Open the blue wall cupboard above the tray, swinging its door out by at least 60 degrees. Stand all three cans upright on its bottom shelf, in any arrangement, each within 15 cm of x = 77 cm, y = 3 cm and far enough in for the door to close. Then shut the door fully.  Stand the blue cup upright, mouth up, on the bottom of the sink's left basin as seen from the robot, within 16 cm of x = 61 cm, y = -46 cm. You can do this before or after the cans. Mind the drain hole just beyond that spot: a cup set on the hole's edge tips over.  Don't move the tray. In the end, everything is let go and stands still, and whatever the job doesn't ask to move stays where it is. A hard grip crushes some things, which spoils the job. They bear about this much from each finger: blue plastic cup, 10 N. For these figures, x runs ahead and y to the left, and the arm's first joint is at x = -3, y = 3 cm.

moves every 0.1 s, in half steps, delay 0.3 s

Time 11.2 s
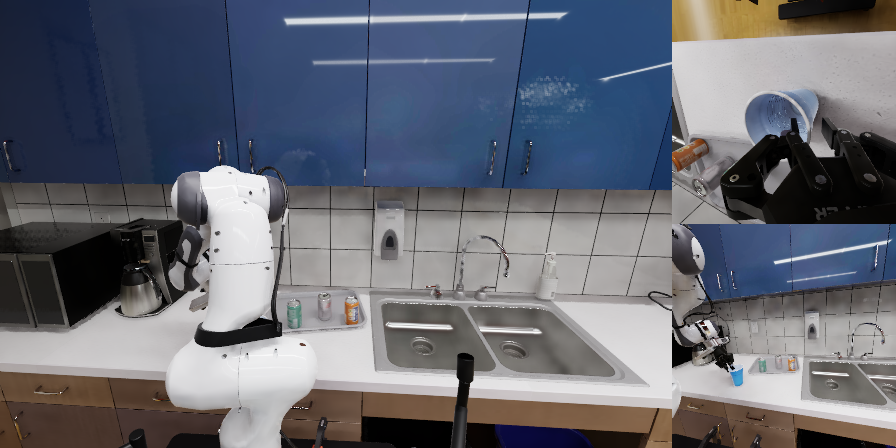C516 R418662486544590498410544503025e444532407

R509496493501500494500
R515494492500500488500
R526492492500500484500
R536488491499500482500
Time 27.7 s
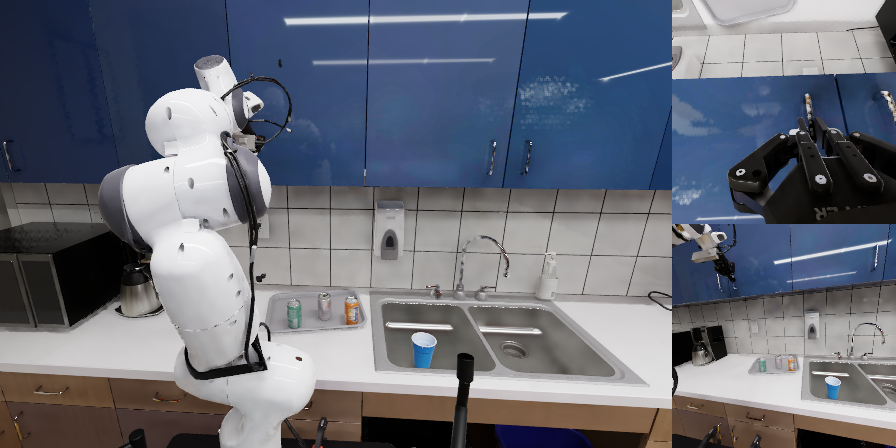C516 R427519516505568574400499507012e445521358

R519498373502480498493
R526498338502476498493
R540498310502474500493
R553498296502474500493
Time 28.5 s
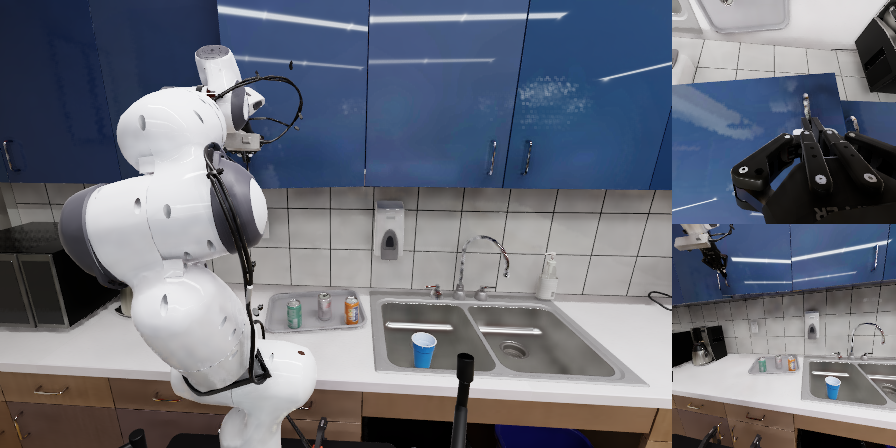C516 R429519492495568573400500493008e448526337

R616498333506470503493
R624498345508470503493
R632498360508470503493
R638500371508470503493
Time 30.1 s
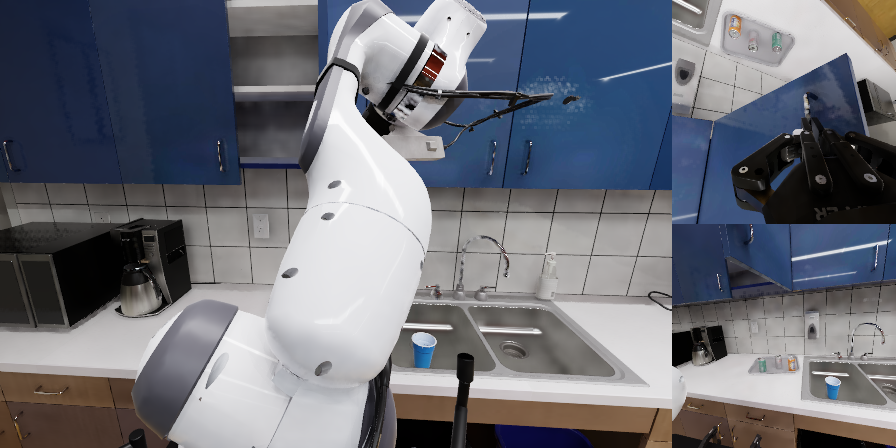C516 R508519421458565563417500444008e486554307

R572502503496480497493
R552504504496484497493
R530504504496488497493
R516504502498488498493
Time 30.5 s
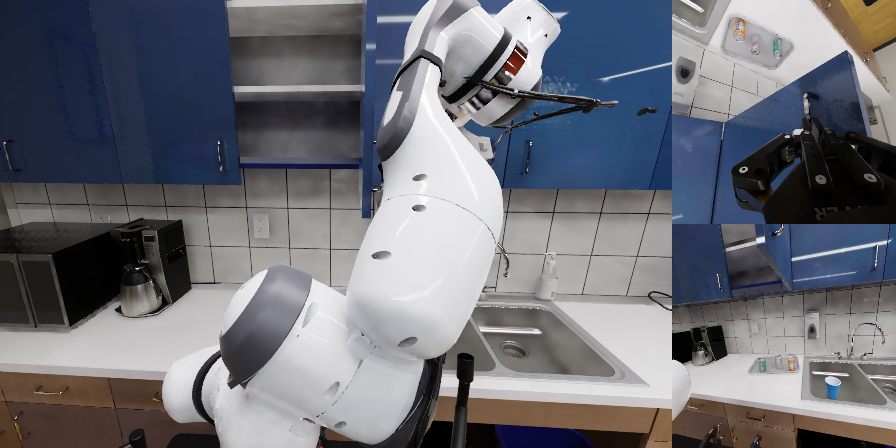C516 R523519421452565559423500437008e496552315

R508504503498490498493
R506504503498490498493
R504504503500490498493
R504504503500490498493
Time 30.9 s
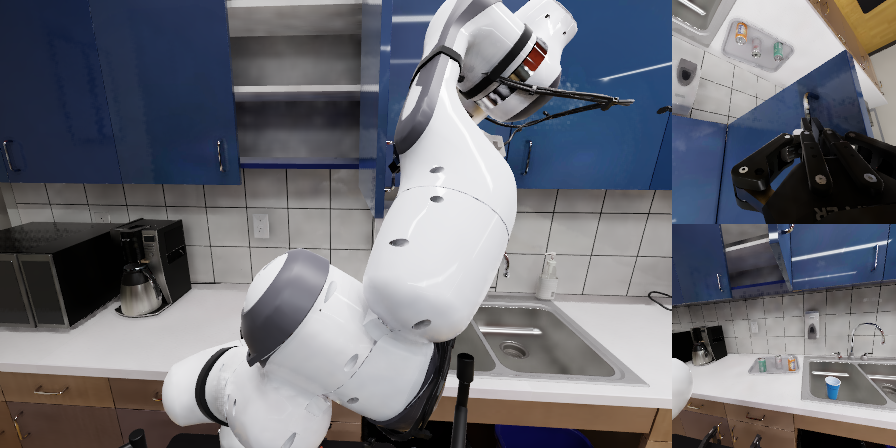C516 R527519421451566557424499435008e499550319

R502504502500490500493
R500504502500492500493
R496504501500492500493
R494504501
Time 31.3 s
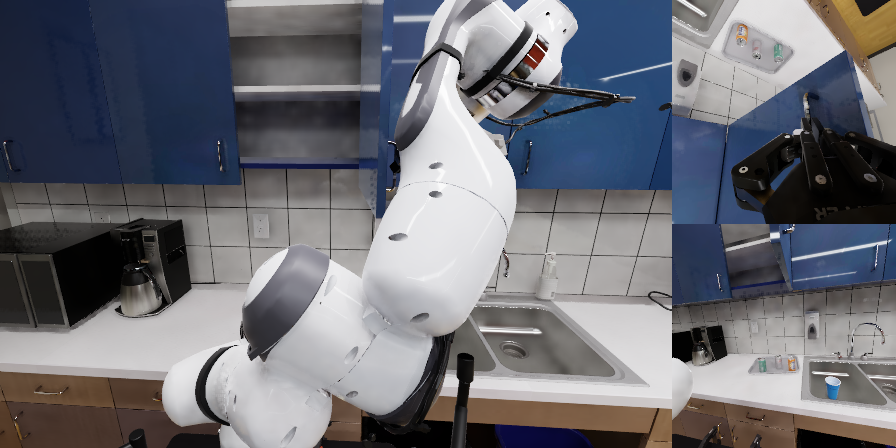C516 R528519421451567556425500434008e499549320

R494504501
R494504501
R494504501
R494504501
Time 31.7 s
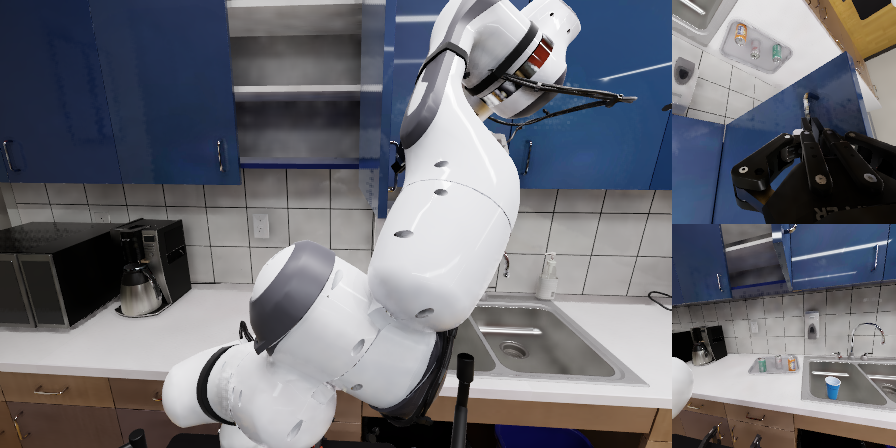C516 R529519421450567555427500432008e500549321

R494502501500500502514
R496502501500500502513
R505502493500500502513
R518500485
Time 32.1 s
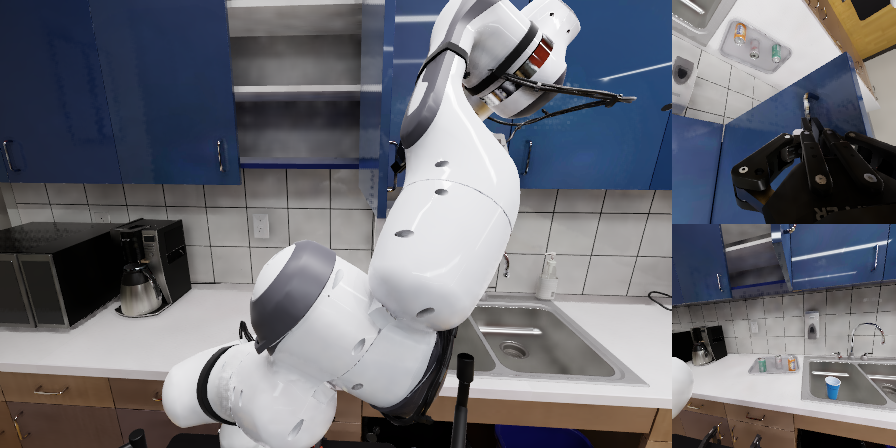C516 R528519421450567554427500432008e500549321

R533502452502508500500
R544502422502512500500
R523512384501526496500
R499524358499540494500
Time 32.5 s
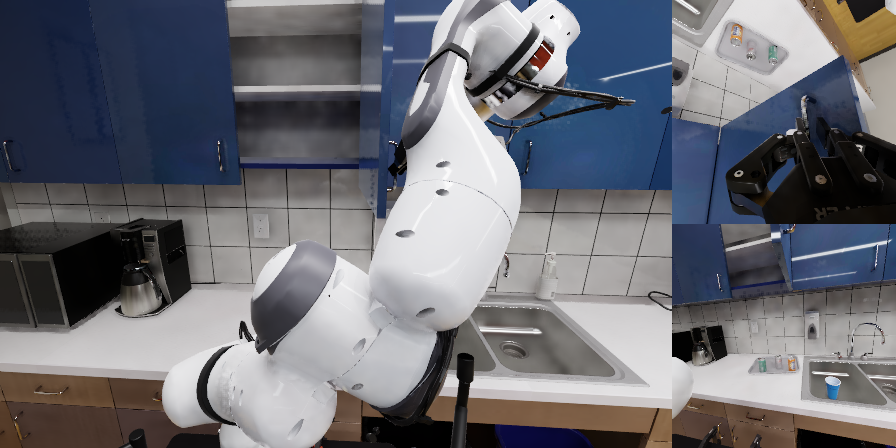C516 R528520419448567553428499430021e499549321

R446542373495550491500
R396556400493556493500
R361568455491556493500
R344574501493556493500
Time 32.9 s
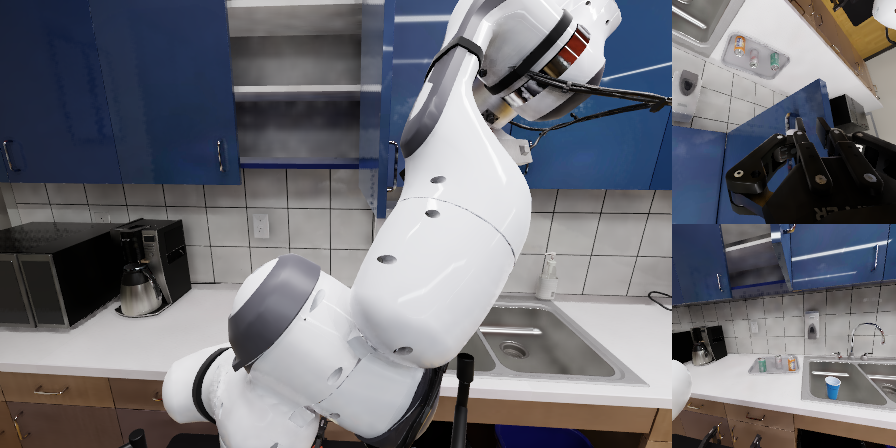C516 R530522401455568557421499439021e490553311

R346582546495552495500
R351586575496548497500
R372590600498544498500
R390590617500542498500
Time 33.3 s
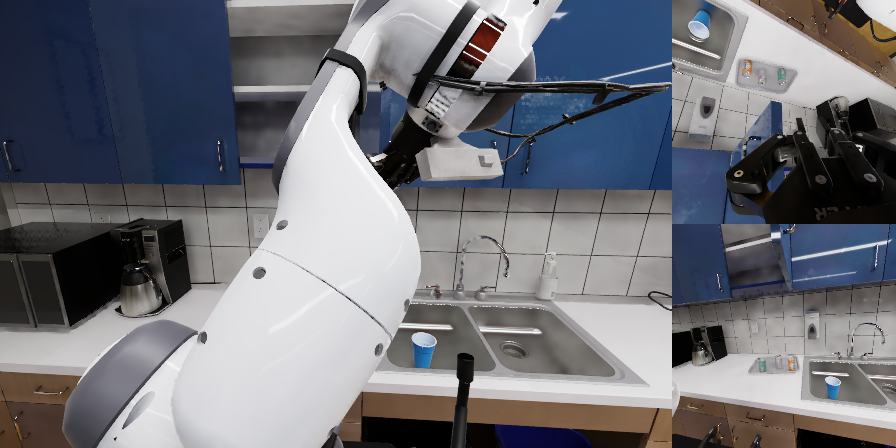C516 R509530395472575560409499459021e468560297

R402588627500540498500
R410584630500540498500
R416582631498540498500
R420580630498540498500
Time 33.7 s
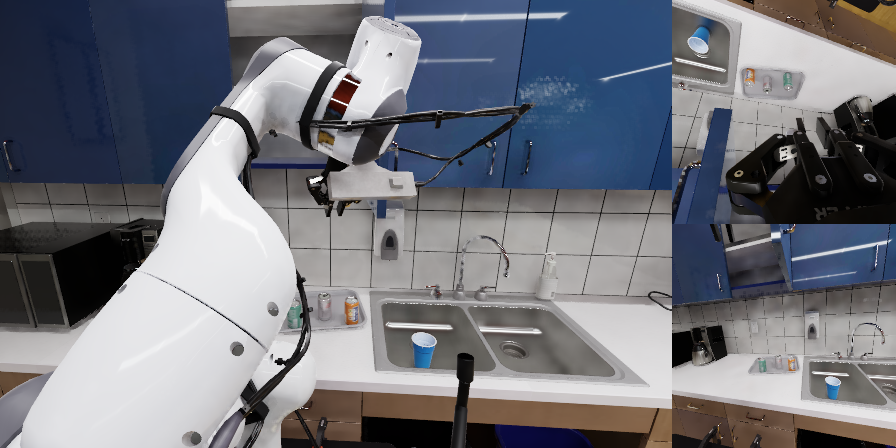C516 R493540408481578560404499472021e453565293

R430580633499538496500
R437580636499536496500
R447582640499534496500
R455582643499532496500
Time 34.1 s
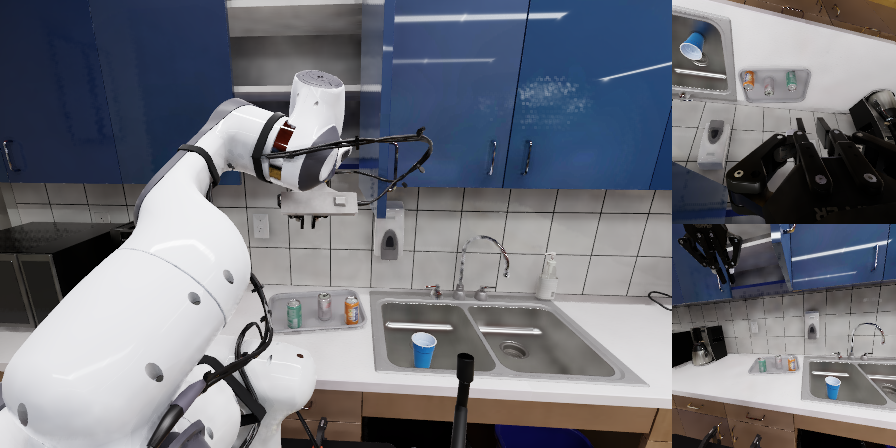C516 R478553427489580559401498485021e447563294

R464582646498528498540
R470582649498524498540
R477584652498520498540
R483584657498516498540
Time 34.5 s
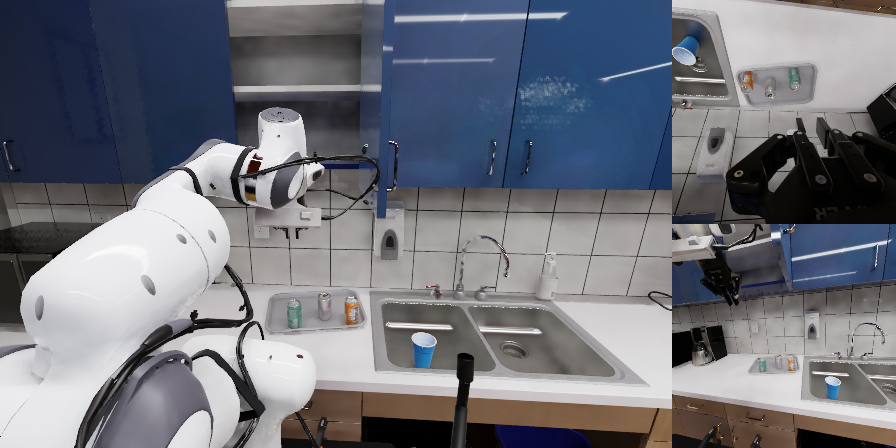C516 R466567450498582557400499498023e443553302

R488584660498510498540
R490584662500506498539
R492580665500504498530
R491576667500504498522
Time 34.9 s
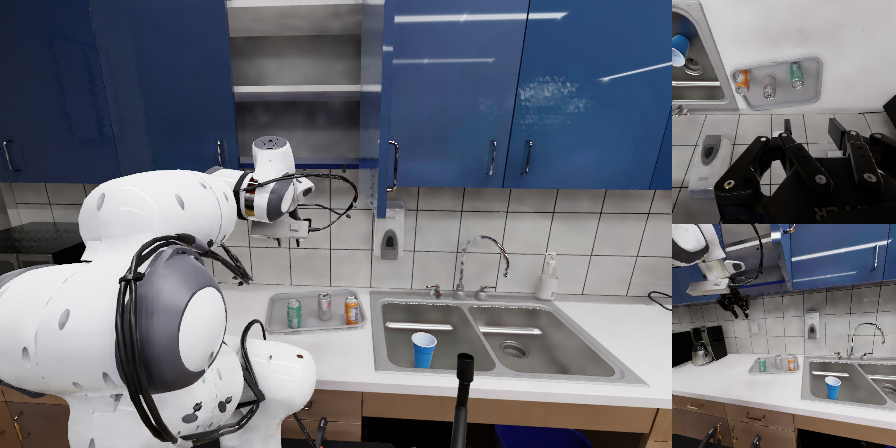C516 R463580468501583555400499502053e444539315

R489576670502504500514
R491574672502504500505
R491582669
R492590665504502499500
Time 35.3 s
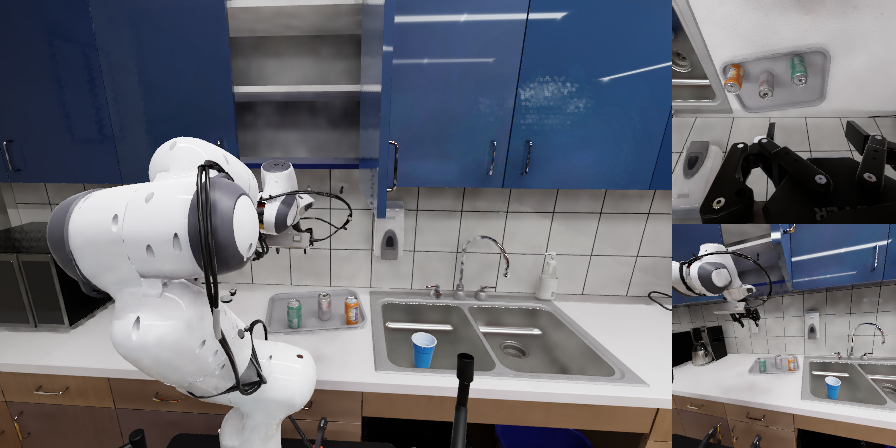C516 R461595489501585553400500502085e447526338

R489606644509500497500
R483620625512500498500
R479634590518500499500
R475642561522500499500
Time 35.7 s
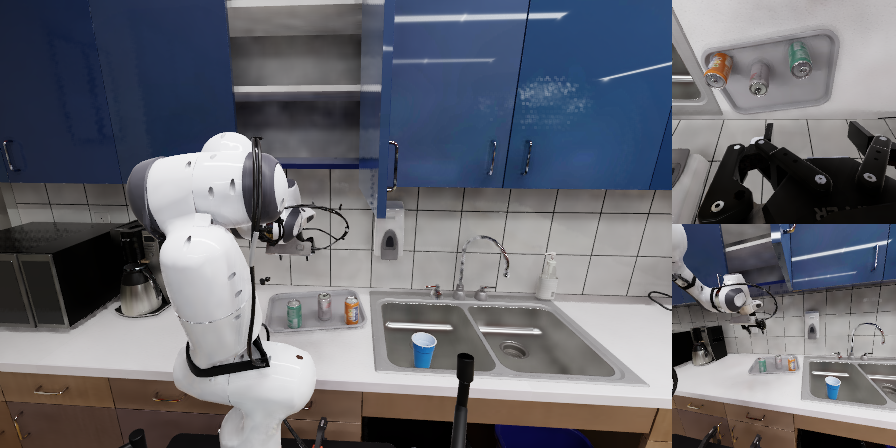C516 R461612512500586552400499501088e452521369

R471628530522500501500
R472584510520500503500
R466572495520498503500
R465540493518498503500
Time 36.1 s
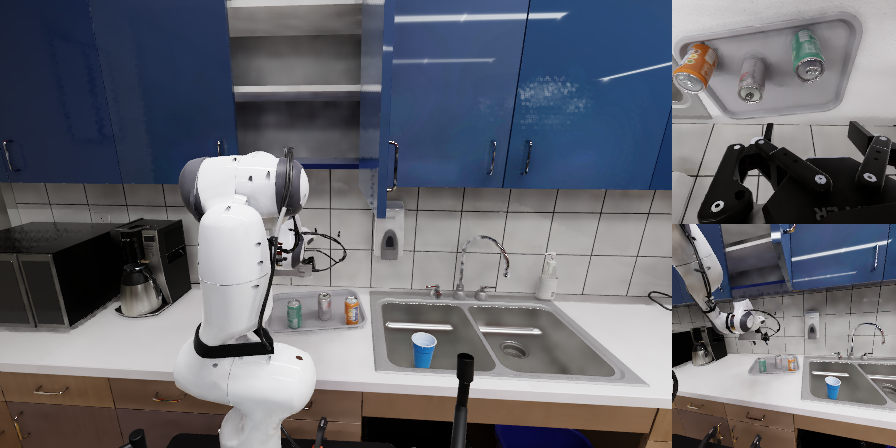C516 R460633522502583556400501501088e456523389

R465526491518498503500
R471504494514500504500
R476488498511500506500
R480474501511500506500
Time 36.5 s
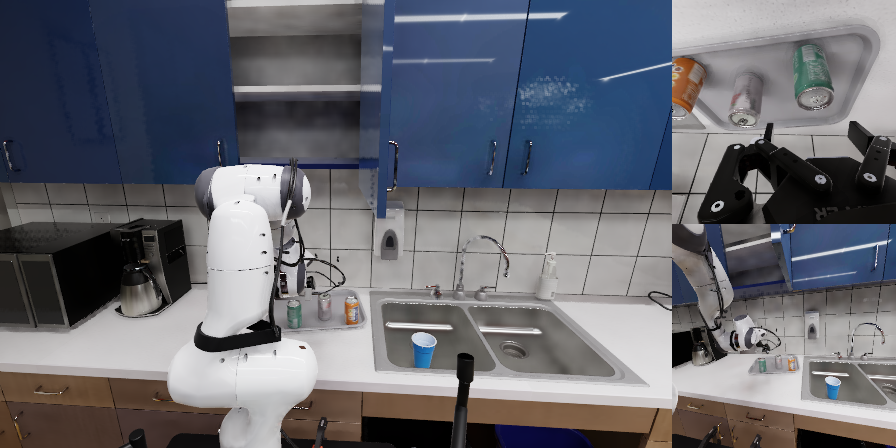C516 R459650521502580560400502500088e456528402

R482468501511500506500
R482468501509500505500
R482470499509500505500
R482476497507500505500
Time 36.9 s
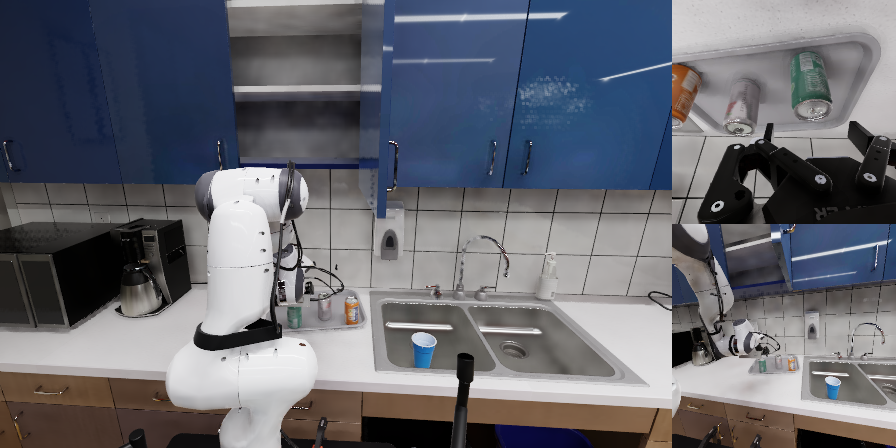C516 R458652521502579561400502500088e455530405

R483480493
R487486492
R493492493
R499496496
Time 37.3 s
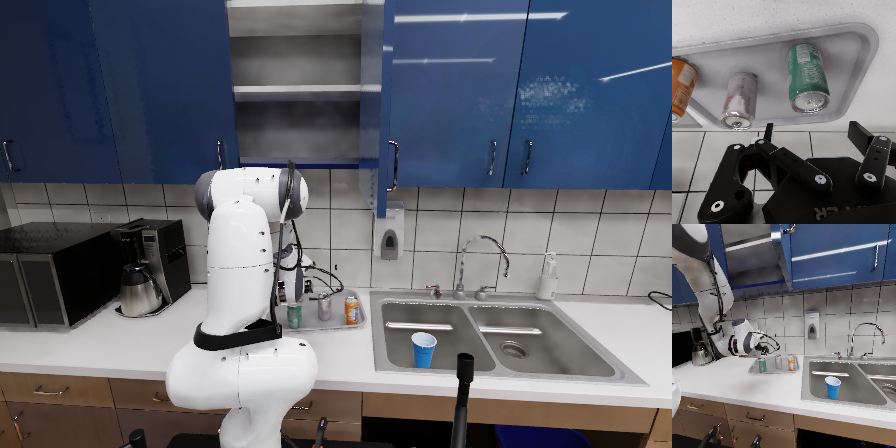C516 R457650522501577564400500501088e455529404

hold
R504502501
R504504503
R502504502
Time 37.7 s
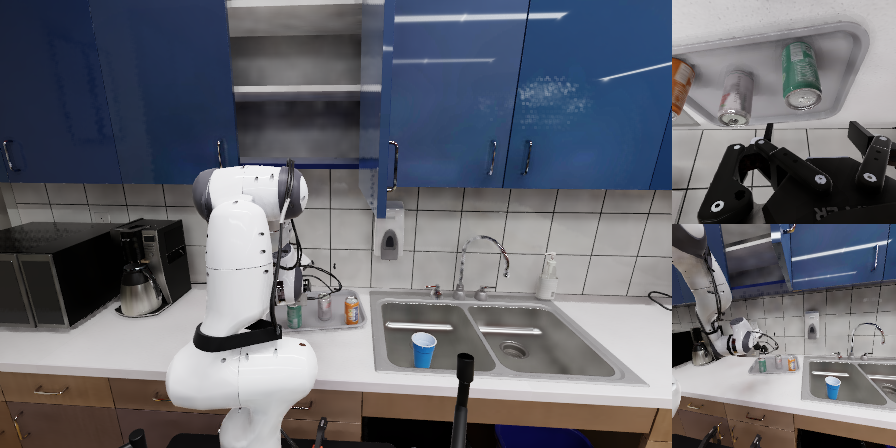C516 R456648520500576564400499500088e455528402

R502504502
R500504502
R500504502
R500504502
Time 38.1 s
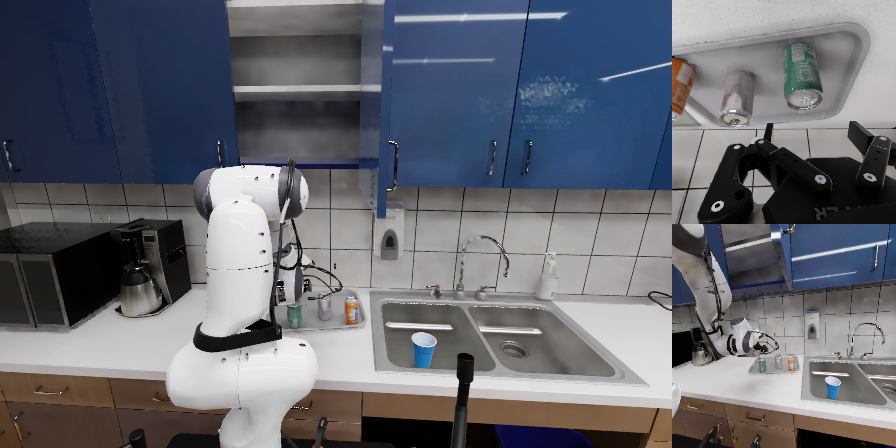C516 R456648520500577564400500501088e455529403

R500504502
R501514506
R501524508
R502554516
R500578526
R501596536
R501606545
R501596545
R503584545502500500500
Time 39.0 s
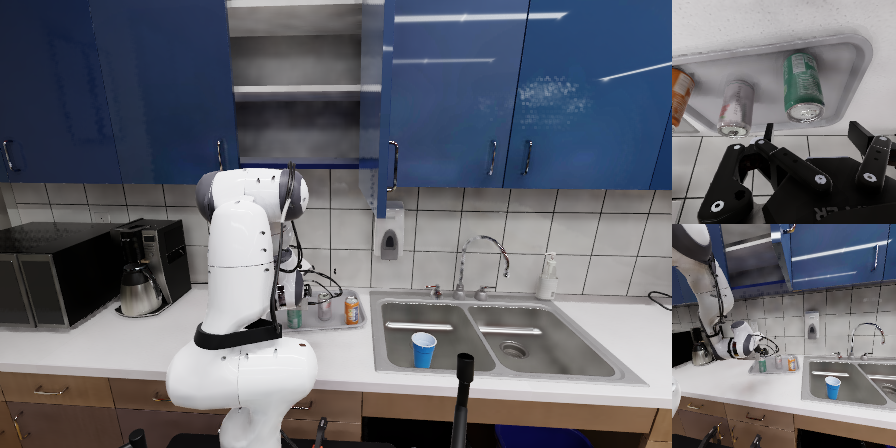C516 R456656520500578563400500500088e455532409

R502558539
R503538535
R502518529
R501506522
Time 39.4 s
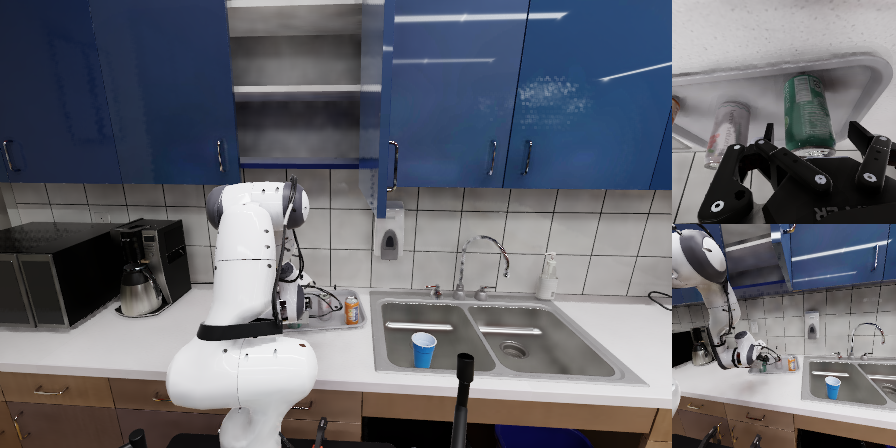C516 R456669523500579562400500500088e454539418

R501500518504502499460
R502496516504502499460
R500498512504502499460
R501500508502502500460
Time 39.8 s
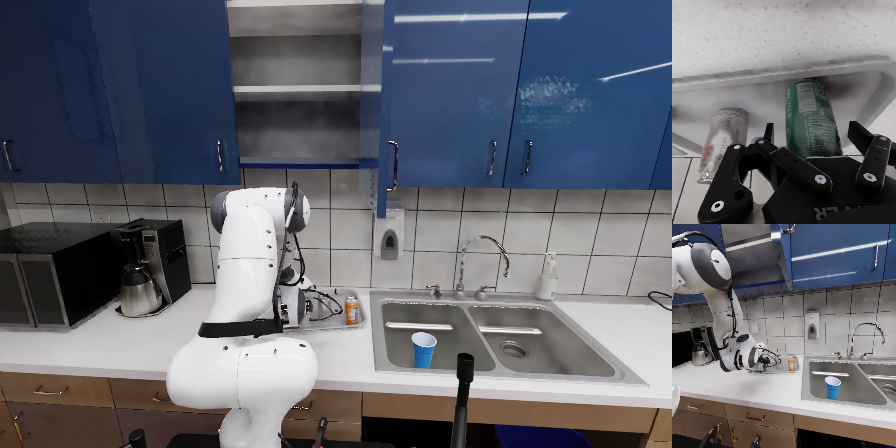C516 R456672525500578562400500500086e454543422

R499488504502500500460
R500476500500500498460
R500438500498500500460
R500400502498500500460
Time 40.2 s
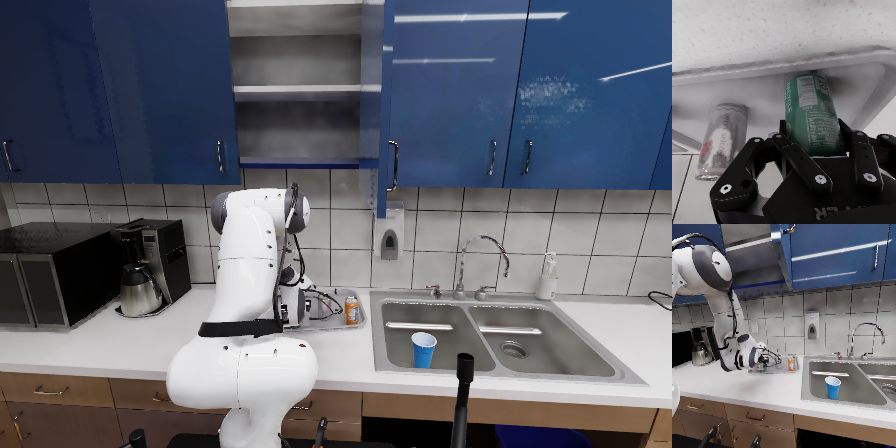C516 R456672527500577563400499500059e454543423

R498352502492500499490
R496318497488500498490
R495298491486498500490
R498290484486498500490
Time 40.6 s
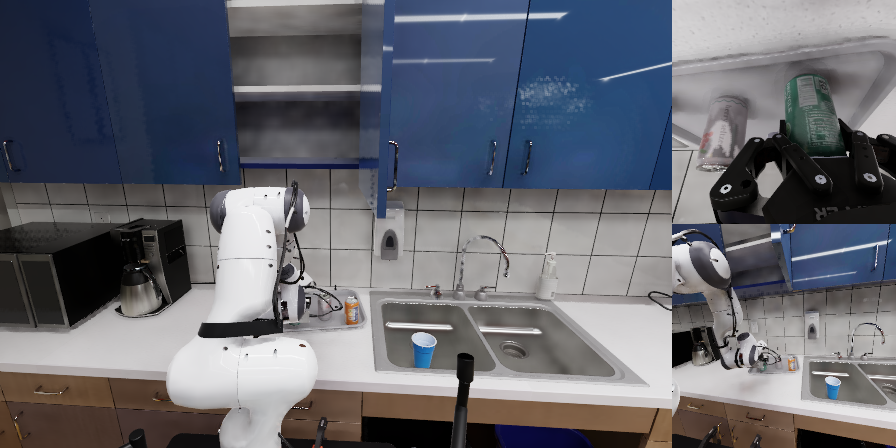C516 R456667528500577564400500500059e454541420

R506296475486498498490
R512304471487496494490
R505314464489494492490
R498318459493494493490
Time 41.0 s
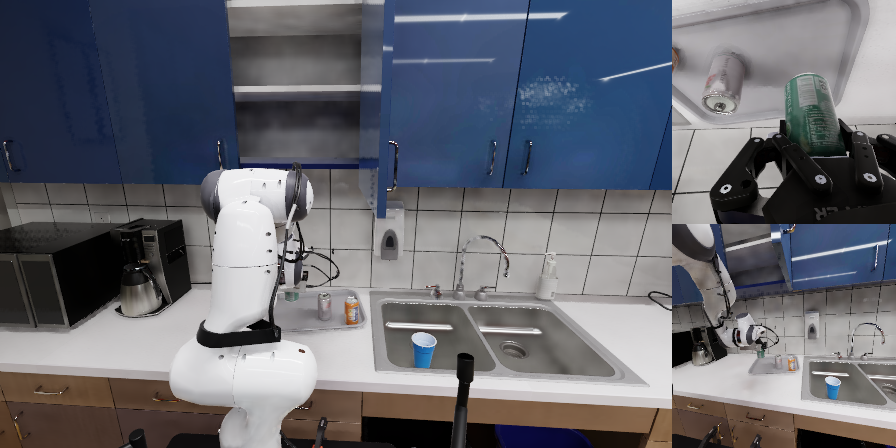C516 R454637531498581559400497502059e457528401

R497320453497494493490
R498322447501494494490
R499324439503494494490
R498324435507494495490
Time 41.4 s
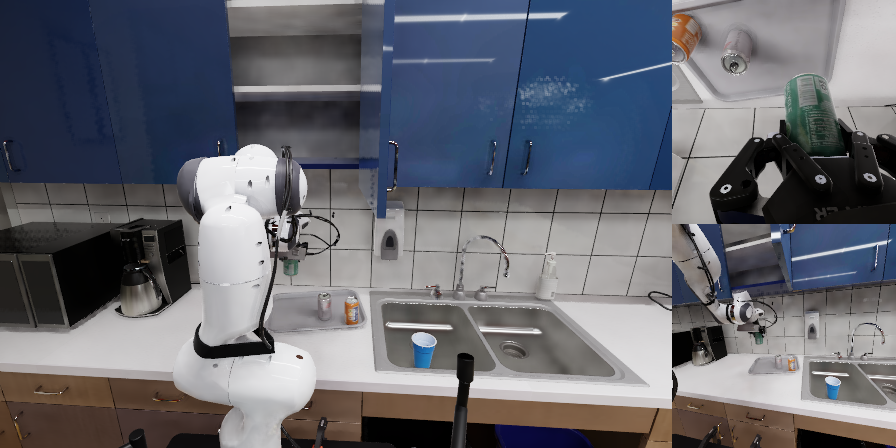C516 R454611530499582557400498502059e455522384

R498324433507494497490
R498324433507494497490
R497324439505492497490
R496324445505492497490
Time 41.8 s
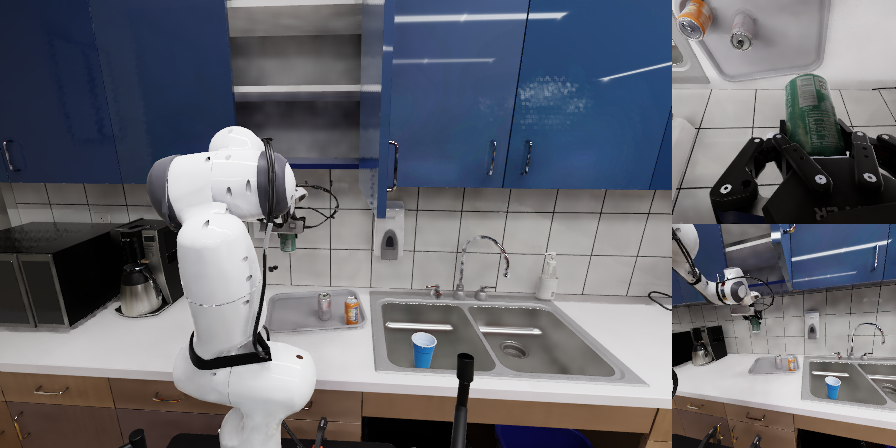C516 R453589525499580560400498501059e452520371

R495324453505492497490
R494324461502494498490
R495324469502494498490
R496324475500494498490
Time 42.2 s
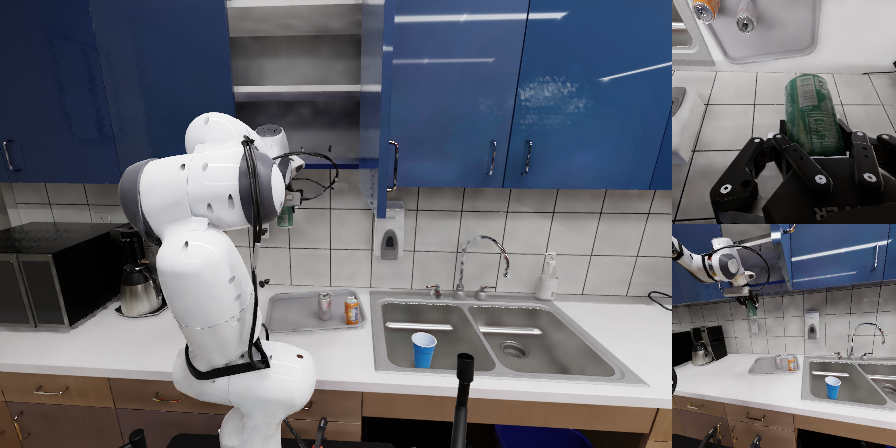C516 R452563519499577564400499500059e450520359

R497324481500494498490
R498324486
R501338492
R504352499
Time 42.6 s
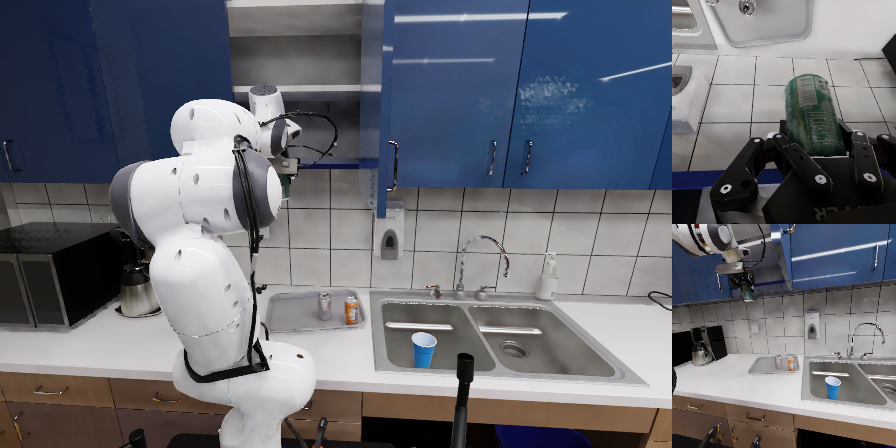C516 R450534514498575567400499498059e450521357

R508388503
R511418508
R513452508
R511474506
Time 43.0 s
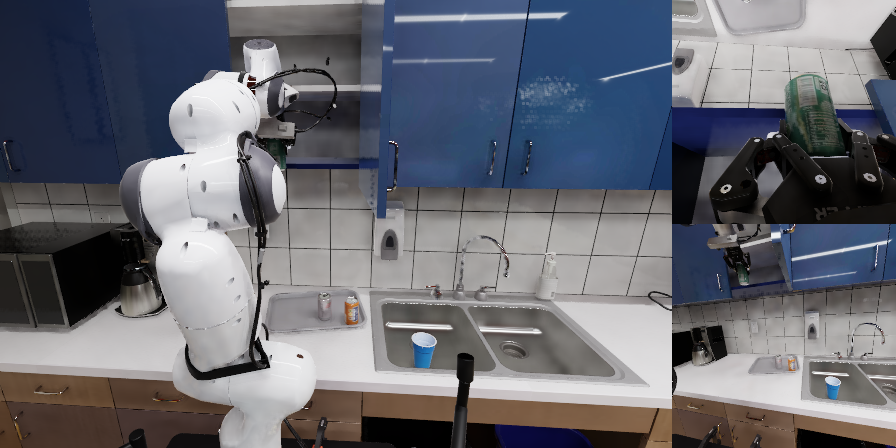C516 R449513512496574567400498496059e451520360

R510486501
R511490496
R509492491
R508492489
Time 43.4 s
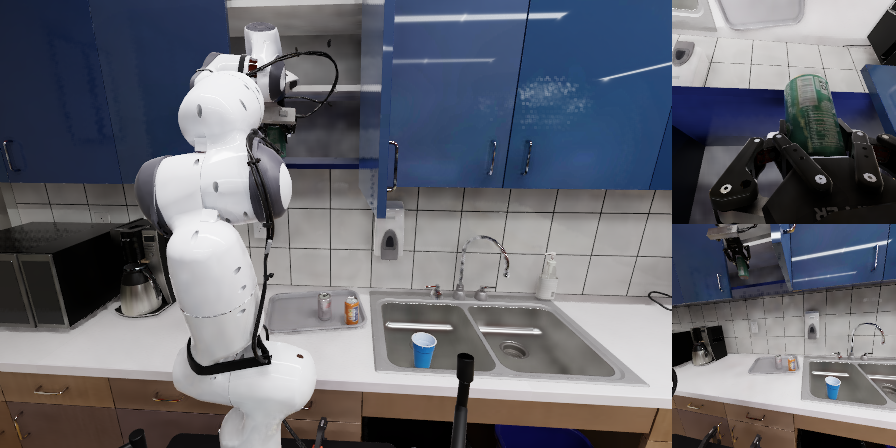C516 R449506514495574567400498495059e452520366

R505492491
R503494494
hold
hold
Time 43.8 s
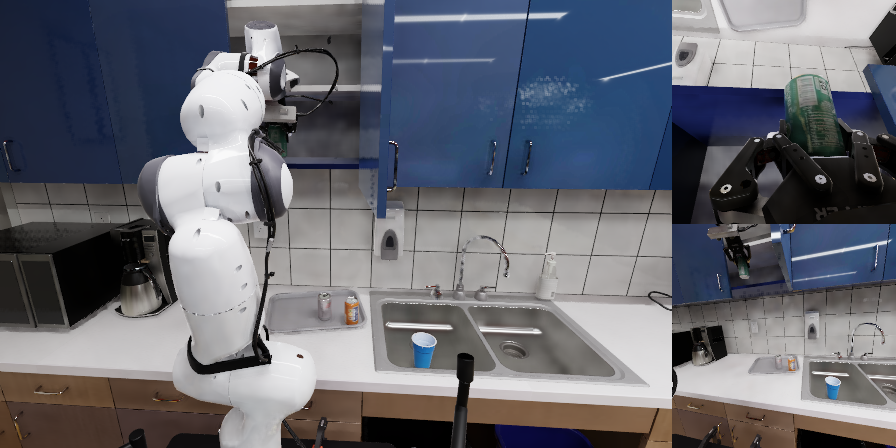C516 R450506513497575566400499496059e452520367

hold
hold
hold
hold
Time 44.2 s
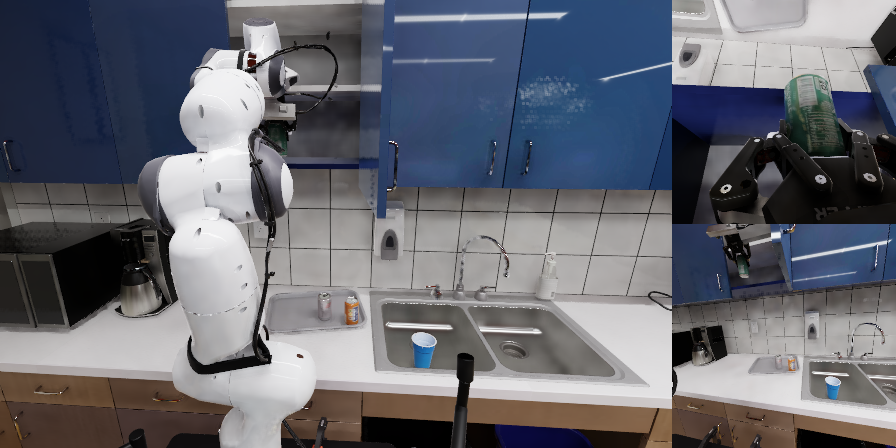C516 R450505512498575566400500497059e452520367

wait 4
R501500510
R499500522
R498502554
R498502585
R495502615
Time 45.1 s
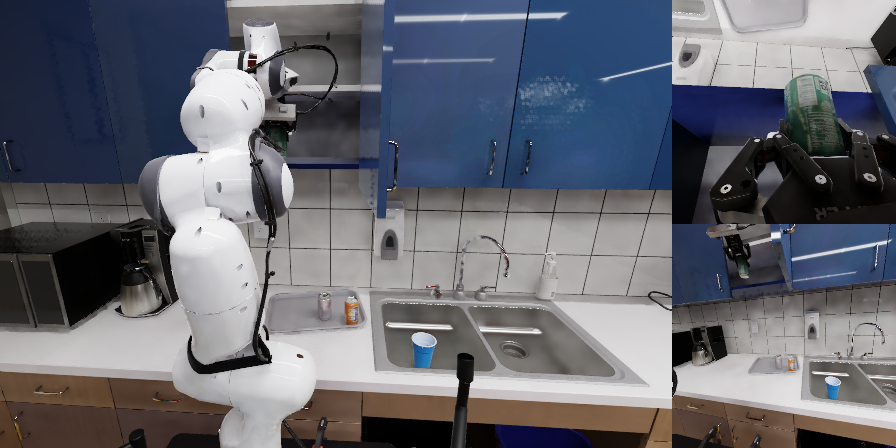C516 R450505513498575566400500497059e452520368

R494502635
R492500632
R494498622
R494502594
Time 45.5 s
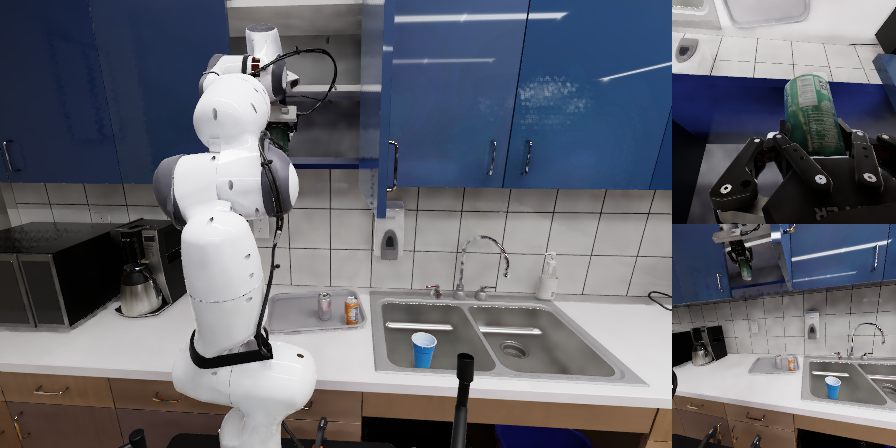C516 R450506522498575566400501497059e454521377

R496508570
R498510540
R497510520
R497502506
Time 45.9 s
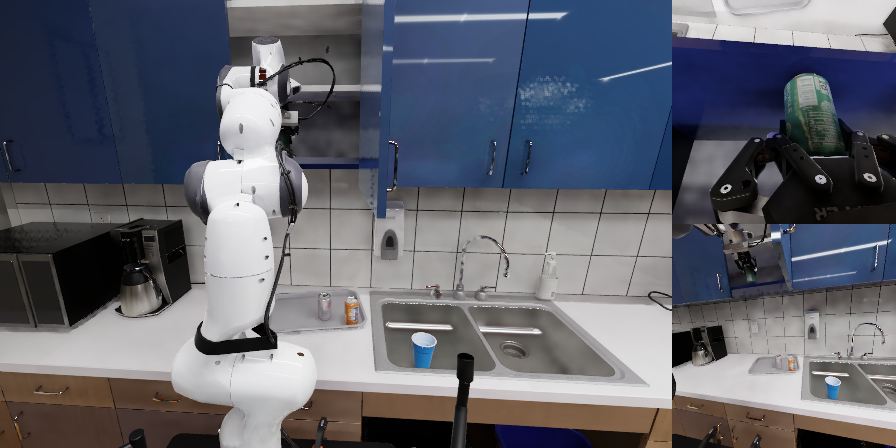C516 R449509540498576565400500497059e456525395

R496496499
R496494499
R498496500
R498496500
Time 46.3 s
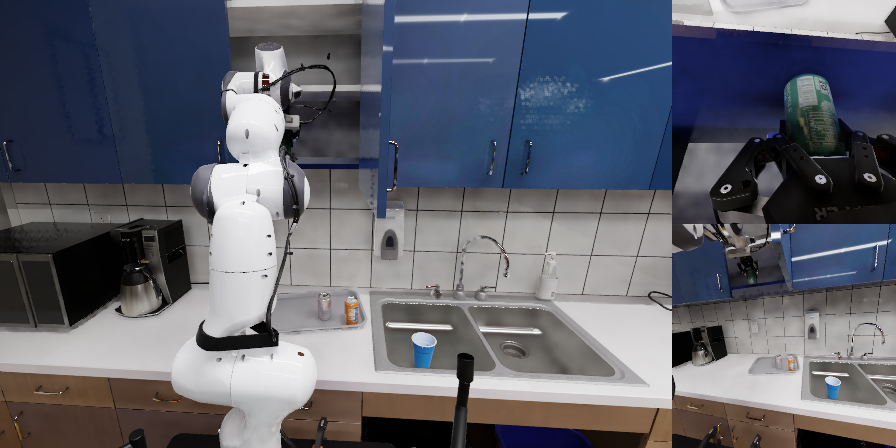C516 R449511543498576565400500497059e456527399

R498496500
R498496500
R500496500
R500496500
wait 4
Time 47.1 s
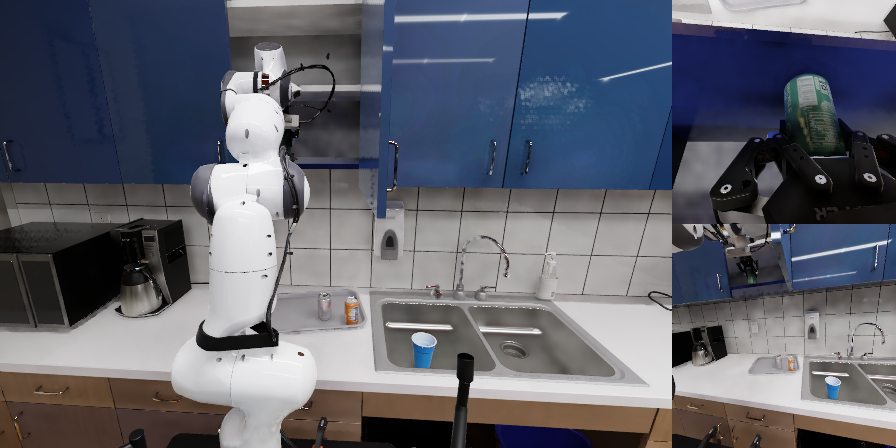C516 R449510543498575566400500497059e456527399

hold
hold
hold
hold
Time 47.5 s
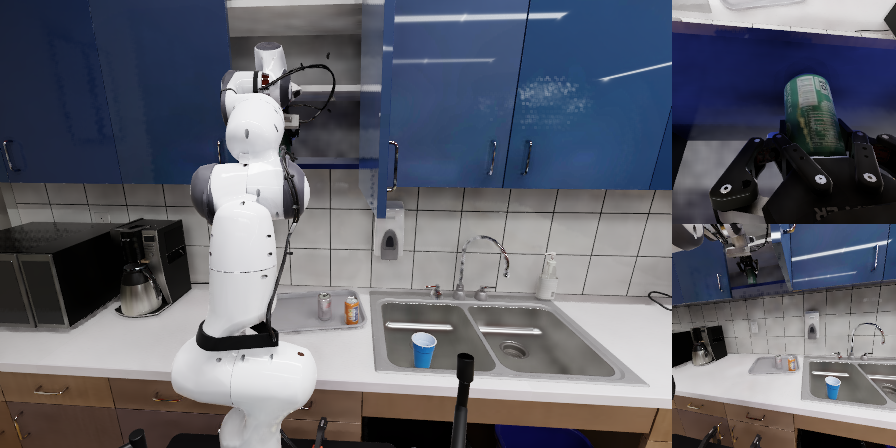C516 R449510543498575566400500497059e456527399

R500502498500500500518
R500500498500500500518
R500500484500500500518
R502502470500498500512
R502504434
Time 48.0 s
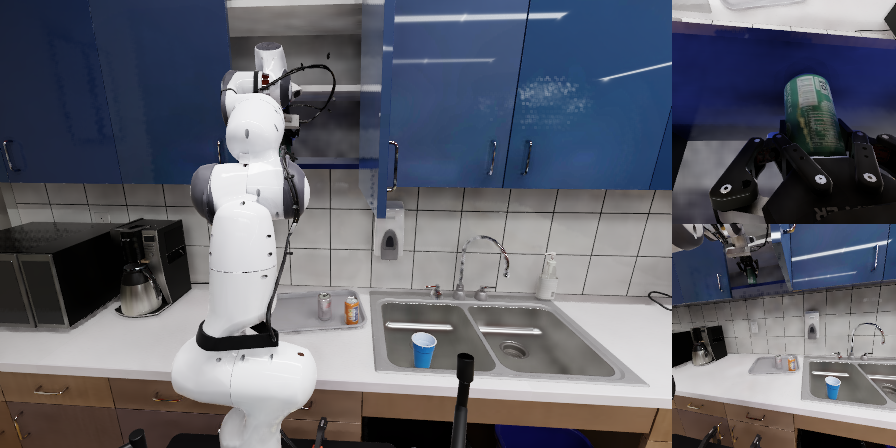C516 R449510543498575566400500497062e456527399

R503506401
R508524364
R514542336496498499500
R529594357498502498500
